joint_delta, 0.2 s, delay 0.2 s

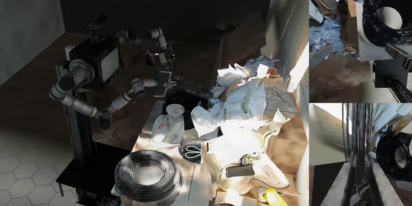R joints 135 -114 -99 -86 24 72 61, 497 97 429, 59 75 -32, -18 -26 -95, 9. L joints -110 -55 92 -147 -53 134 -44, 331 481 295, 30 1 -95, 1 -100 -1, 92. Camera 913 -1474 1389, -28 78 -56, 94 34 0

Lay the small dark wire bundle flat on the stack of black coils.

R474495345617503331570492
